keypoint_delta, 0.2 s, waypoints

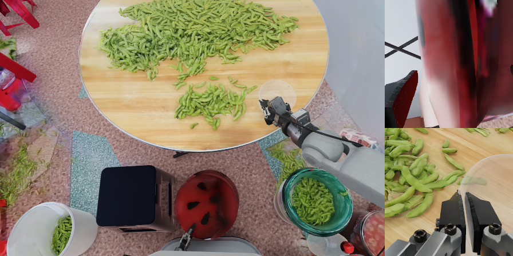R 202 782 427, -32 54 78, 86 -19 48, 7. L -75 1294 2, 48 34 81, -9 94 -34, 78. Camera 880, -6 92 39, 100 6 0

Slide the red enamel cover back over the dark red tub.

R501505507509499505497501498 L493500486492508499501500501
